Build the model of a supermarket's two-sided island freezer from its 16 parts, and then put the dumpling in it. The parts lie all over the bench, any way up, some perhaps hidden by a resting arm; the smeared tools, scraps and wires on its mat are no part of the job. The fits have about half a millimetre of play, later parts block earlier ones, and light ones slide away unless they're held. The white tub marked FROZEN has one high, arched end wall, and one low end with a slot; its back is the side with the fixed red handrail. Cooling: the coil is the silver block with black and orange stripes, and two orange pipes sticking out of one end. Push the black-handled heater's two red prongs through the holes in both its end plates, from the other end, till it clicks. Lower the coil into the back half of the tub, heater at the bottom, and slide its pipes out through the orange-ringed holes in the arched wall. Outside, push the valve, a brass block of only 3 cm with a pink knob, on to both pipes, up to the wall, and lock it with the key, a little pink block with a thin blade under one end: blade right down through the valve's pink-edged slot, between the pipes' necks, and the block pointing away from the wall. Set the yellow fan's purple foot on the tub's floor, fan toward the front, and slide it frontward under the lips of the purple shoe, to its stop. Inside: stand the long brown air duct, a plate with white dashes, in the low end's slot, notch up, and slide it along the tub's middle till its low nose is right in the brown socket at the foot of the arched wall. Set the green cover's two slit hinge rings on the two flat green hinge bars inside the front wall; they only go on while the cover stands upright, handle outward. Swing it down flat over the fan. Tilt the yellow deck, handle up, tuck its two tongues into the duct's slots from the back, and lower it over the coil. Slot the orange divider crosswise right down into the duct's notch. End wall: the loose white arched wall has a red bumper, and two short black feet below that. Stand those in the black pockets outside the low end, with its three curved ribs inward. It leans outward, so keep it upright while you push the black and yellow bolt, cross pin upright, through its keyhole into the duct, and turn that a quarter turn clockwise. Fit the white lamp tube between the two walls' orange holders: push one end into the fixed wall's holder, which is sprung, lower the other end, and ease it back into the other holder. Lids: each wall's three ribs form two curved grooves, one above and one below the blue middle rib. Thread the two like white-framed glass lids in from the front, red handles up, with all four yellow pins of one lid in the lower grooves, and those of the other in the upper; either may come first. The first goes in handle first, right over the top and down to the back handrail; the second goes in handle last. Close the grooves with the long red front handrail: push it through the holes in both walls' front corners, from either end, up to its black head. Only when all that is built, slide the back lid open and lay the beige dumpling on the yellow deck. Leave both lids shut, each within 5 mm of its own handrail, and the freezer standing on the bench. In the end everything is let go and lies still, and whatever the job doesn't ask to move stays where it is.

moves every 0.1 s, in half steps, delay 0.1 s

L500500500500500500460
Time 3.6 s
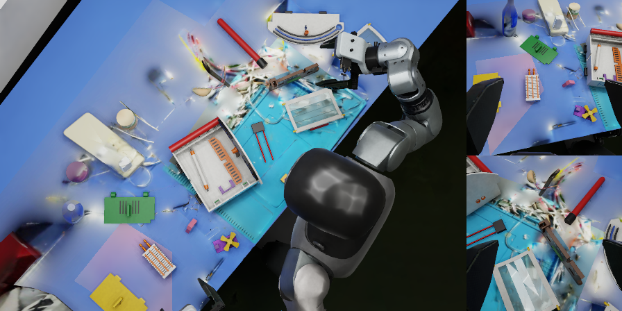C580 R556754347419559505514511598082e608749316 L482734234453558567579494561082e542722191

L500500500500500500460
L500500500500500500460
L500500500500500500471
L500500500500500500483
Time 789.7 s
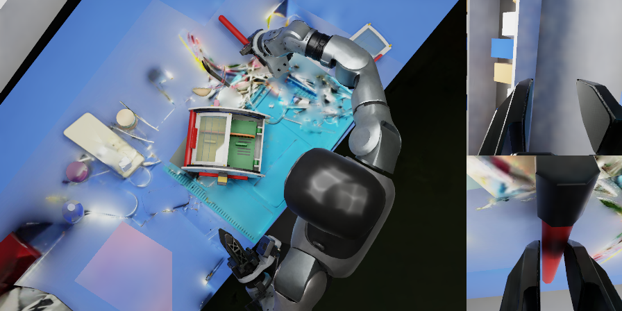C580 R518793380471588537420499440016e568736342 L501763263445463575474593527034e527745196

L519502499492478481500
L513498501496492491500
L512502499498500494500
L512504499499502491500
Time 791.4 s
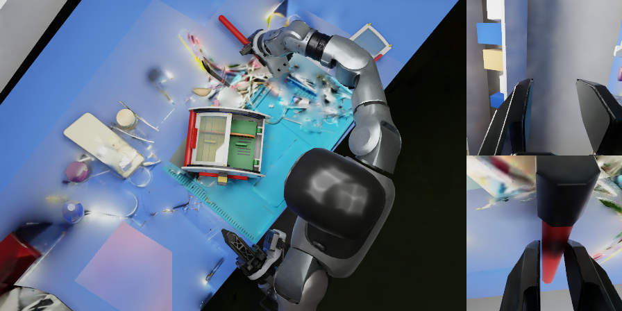C580 R518793380471588537420499440016e568736342 L501763263434469569477595520034e534746196

R433446446483486535490e515488504 L512506499500502493500
R421428425478480546490e519486504 L512504499500502493500
R414408403472476552490e525484505 L513506498499502491500
R418392384467472555490e527480504 L513506498499502491500
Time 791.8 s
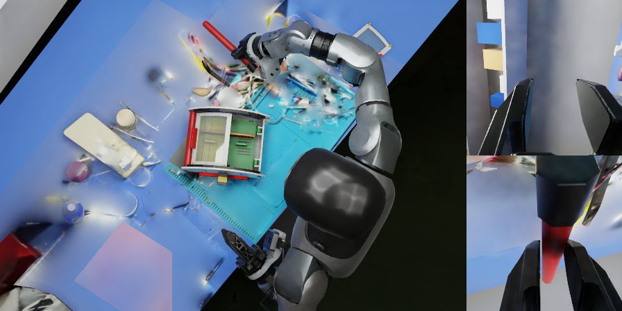C580 R508784371450583525428477435016e571733343 L501763263434469568477595520034e534746196

R425376370464468558490e527478504 L513506498499502491500
R443370360462466554490e528478503 L513504498500502493500
R459368352459464551490e526478502 L512504499500500493500
R479372353459466544490e524476501 L513504498500500493500
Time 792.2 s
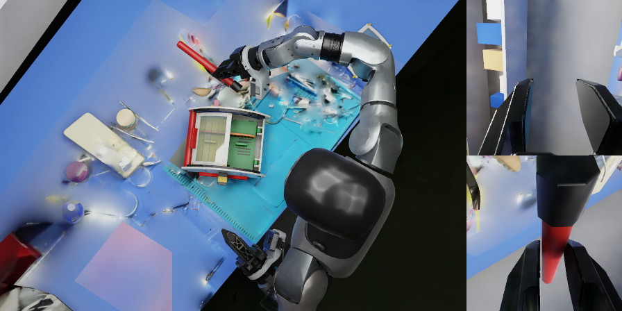C580 R498768354427568503449448432016e576730344 L501763263434469569477595520034e534746196

R496384364462468537490e523478499 L513504498500500493500
R506400376465470530490e519480499 L512504499500502493500
R514418395468474524490e516484499 L511504498499502491500
R515438418475480517490e512488499 L511506498499502491500
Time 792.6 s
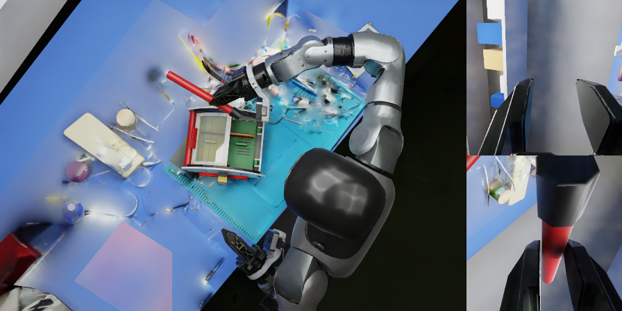C580 R496748329416546472478424439016e580725344 L501763263434469569477595520034e534746196

R511458447482488509490e506494498 L513506498499500491500
R504474473490494507490e502498499 L513506498499500491500
R502488492495498503490 L513506498500500493500
R499494498 L512504499500502493500
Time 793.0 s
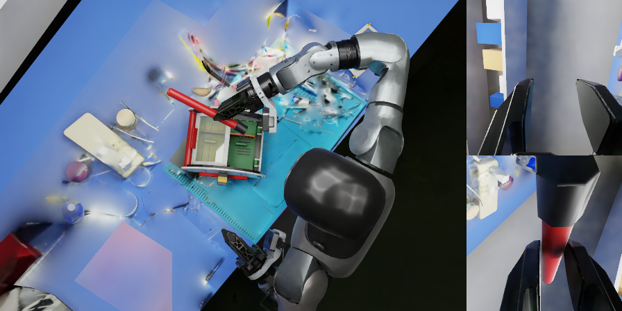C580 R498742320416539463486418445016e582724344 L501763263434470569477595520034e534746196

R499494498 L512504499500502493500
R499494498 L513506498500502493500
R499494498 L513506498500502493500
R499494498 L513506498500500493500
R499494498 L512504499500500493500
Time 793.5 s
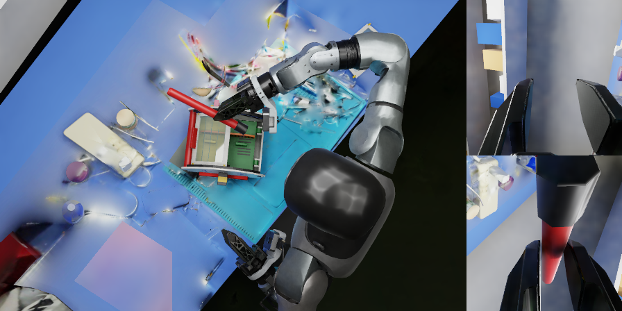C580 R498742320416539463486418445016e582724344 L501763263434469569477595520034e534746196

R499496498 L512504499500500493500
L512504499500502493500
L512504499500502493500
L512504499500502493500
L512506499499502491500
L512506499499502491500
L509504499498500494500
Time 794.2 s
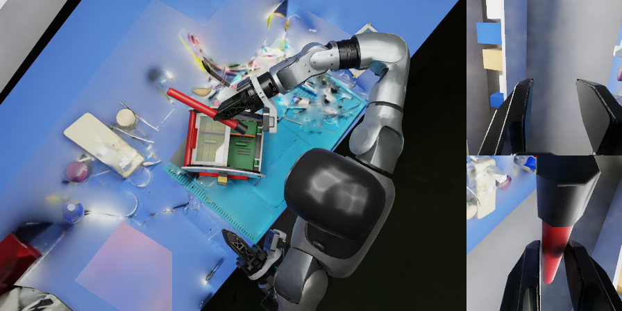C580 R498741320416538462487417445016e582724344 L502763263434470569477595520034e534746196

L509504499
L509504499
L509502499
L509502499
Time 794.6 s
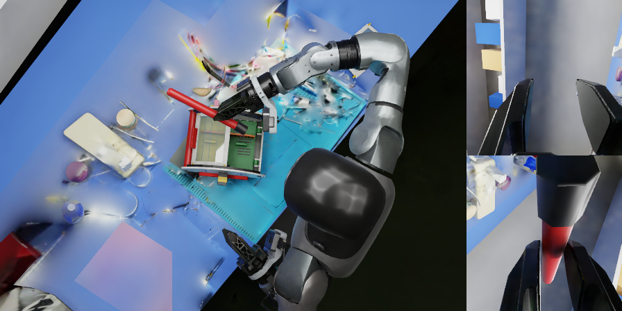C580 R498741320416538462487417446016e582724344 L502763263434470569478595520034e534746196

L508502497
L508504497
L506504498
L507504500
L509504499
R495500489495498503490 L509504499
R492500477492498506490 L506504498
R490500471488498508490 L506504498
R492504469491498508490 L506504498
R492504469493498507490 L509504499
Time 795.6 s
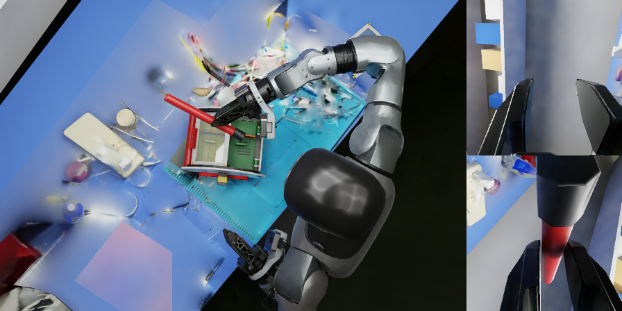C580 R496741316415532458491413452016e580727344 L502763263434470569478596520034e534746196

R492504469493498507490 L509504499
R492504469493498507490 L506502498
R492508469493498507490 L504502499
R491508468494498506490 L504502499
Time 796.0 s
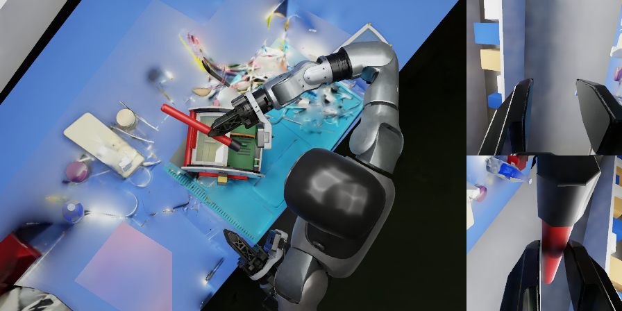C580 R494741311414524455496409459016e578732343 L502763263434471569479596520034e534746196

R492508467494498506490 L504502499
R492508467494498506490 L504502499
R492508467493498507490 L504502499
R494508473494498506490 L504500499
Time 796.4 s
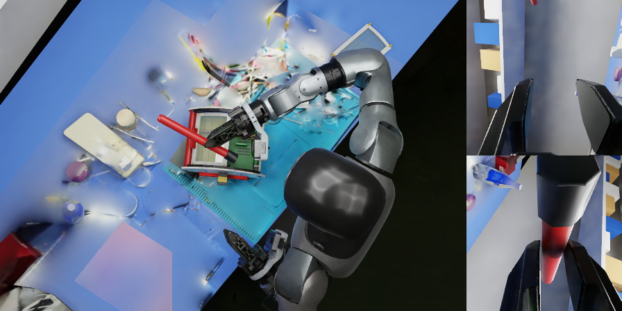C580 R492742305413518453500406465016e575738342 L502763263434471569479596520034e534746196

R496508472496498505490
R495508467496498505490
R493510464494498506490
R493512464494498506490
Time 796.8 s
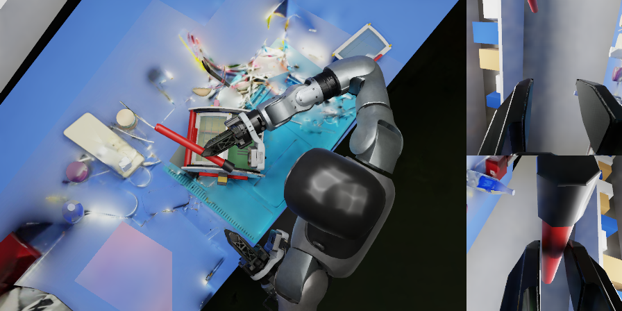C580 R491743300413513452503405470016e573743340 L503763263433472569480596520034e534746196

R494512466494498506490
R494510466496498508490
R493510464496498508490
R496508472499498506490
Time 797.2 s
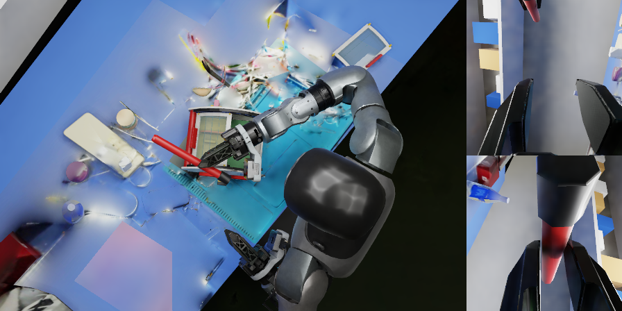C580 R489745295413508451505403475016e570747337 L503763263433472569480596520034e534746196

R497510473498498504490
R497510471
R496512464496496505490
R496514464496498505490
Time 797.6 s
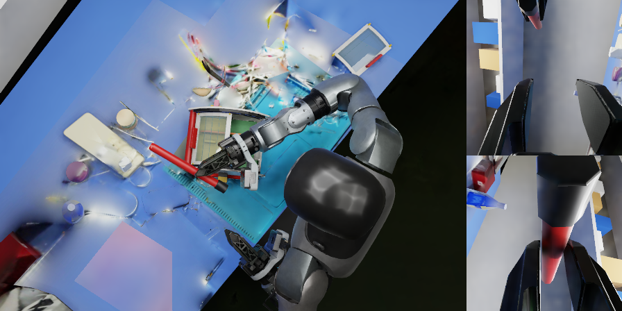C580 R487747291413504451507403478016e568751334 L503763263433472569480596520034e534746196

R496514462496498505490
R496512462499498506490
R497512463499496506490
R499510469499496506490
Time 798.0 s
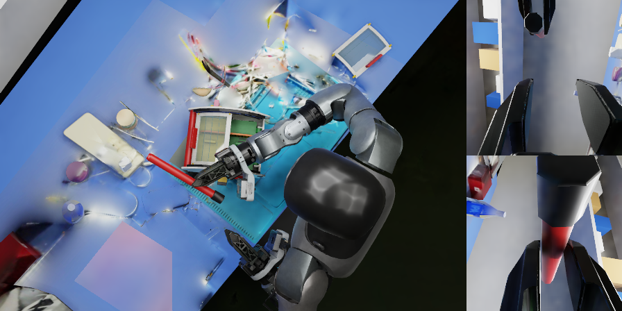C580 R485750286413501451509402482016e565755330 L503763263433472569480596520034e534746196

R500510471
R500508471
R503508472
R503508472501496504490
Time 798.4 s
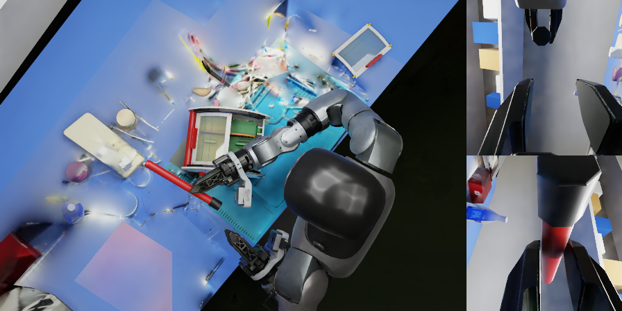C580 R484752283413500451510402483016e564757327 L503763263433472569480596520034e534746196

R504506473
R502504474
R503504476
R505502475
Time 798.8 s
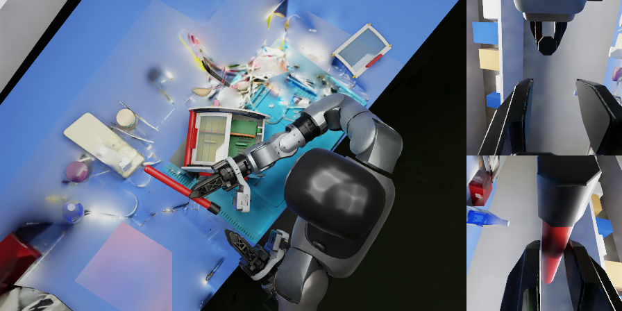C580 R483754280412499452510402484016e563758325 L503763263433472569480596520034e534746196

R505500475
R505500475501496504490
R504500478
R506500479
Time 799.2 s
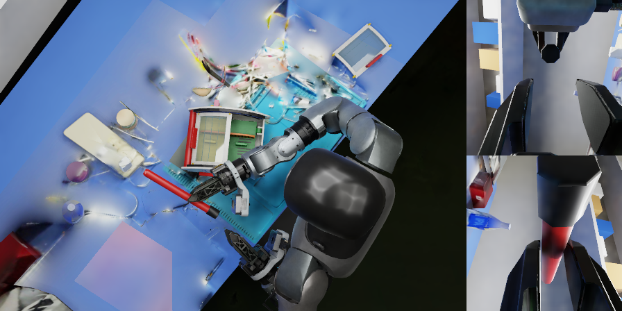C580 R483755279412499452510402484016e562759324 L503763263433472569480596520034e534746196

R506500479501496504490
R506500477501494504490
R506500477501494504490
R506498477501494504490
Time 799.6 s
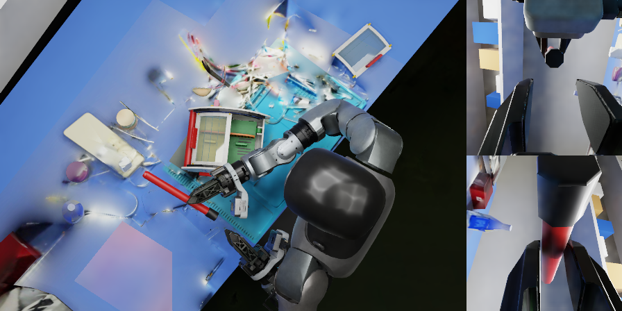C580 R482757278412498452511402485016e562760323 L503763263433472569480596520034e534746196

R506496477501496504490
R506498477
R506498477
R506498477502494503490
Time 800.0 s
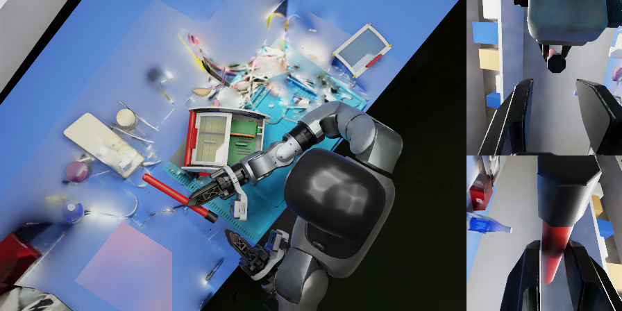C580 R482757276412498452511402485016e561760321 L503763263433472569480596520034e534746196

R507496478501494504490
R508494480501494504490
R509492482501494504490
R509492482502494503490
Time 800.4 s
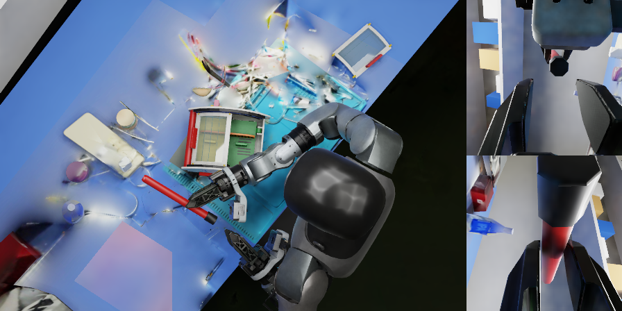C580 R482758276412497452511402485016e561761321 L503763263433472569480596520034e534746196

R509492482502494503490
R508492483502494503490
R508492483502494503490
R509492482502494503490
R509492484502496503490
R508492483501496504490
R508492483501494504490
R508492483502494503490
R511492483502494503490
